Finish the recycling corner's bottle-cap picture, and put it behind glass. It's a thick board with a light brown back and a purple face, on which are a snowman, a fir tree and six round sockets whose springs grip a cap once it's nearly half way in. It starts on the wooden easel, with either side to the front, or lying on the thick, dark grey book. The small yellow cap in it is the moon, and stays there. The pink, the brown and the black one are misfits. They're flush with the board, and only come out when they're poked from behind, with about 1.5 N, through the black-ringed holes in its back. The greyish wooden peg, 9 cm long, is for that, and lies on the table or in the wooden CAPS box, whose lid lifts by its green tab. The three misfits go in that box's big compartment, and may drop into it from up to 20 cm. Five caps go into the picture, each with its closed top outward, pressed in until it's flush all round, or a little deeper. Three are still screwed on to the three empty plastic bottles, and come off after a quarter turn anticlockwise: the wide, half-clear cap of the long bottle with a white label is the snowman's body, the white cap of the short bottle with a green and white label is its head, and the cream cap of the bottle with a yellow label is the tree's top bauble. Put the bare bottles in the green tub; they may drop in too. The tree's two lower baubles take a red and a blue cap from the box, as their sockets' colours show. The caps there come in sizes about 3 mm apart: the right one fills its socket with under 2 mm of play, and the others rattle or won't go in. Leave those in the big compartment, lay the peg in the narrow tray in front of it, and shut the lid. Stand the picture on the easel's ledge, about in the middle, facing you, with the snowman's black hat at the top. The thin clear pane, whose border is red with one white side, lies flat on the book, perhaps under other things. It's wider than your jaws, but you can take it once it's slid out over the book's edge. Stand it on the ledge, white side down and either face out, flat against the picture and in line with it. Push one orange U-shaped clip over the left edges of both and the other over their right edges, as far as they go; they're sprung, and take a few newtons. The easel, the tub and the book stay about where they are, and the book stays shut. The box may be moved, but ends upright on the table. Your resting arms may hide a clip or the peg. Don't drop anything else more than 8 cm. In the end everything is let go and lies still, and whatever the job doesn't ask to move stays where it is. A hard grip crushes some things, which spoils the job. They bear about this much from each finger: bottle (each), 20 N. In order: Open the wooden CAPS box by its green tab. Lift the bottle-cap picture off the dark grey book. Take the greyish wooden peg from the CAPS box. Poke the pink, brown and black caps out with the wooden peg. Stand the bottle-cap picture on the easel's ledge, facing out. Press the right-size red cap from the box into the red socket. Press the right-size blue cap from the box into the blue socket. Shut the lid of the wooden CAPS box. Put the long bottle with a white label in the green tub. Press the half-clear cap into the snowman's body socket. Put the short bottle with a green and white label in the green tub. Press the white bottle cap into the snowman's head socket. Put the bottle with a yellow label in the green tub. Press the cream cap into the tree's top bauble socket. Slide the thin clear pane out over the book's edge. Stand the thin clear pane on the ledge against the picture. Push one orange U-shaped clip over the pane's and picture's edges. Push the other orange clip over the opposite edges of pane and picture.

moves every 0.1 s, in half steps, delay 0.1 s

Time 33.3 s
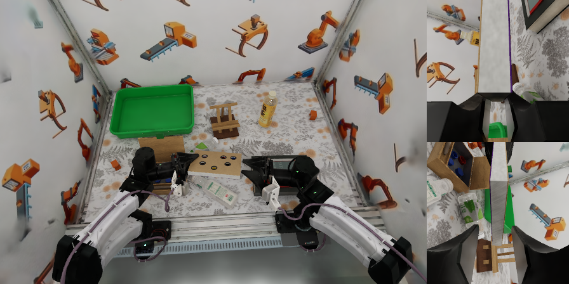C559 R524688337401507515500409542043 L485691350596514525498590456017

R479490511498502506500
R484486509500502506500
R488486509500504506500
R486486509500504506500
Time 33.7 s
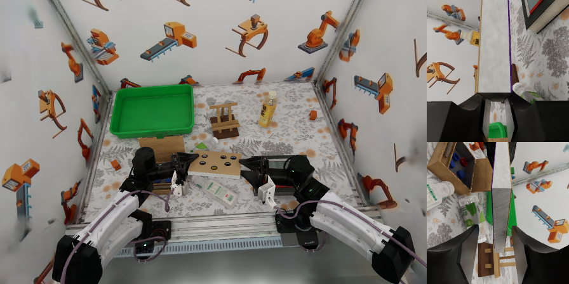C559 R521689337401507514500410543043 L485691350596514525498590456017

R484490507
R484492509498502504500
R490490510
R494488508
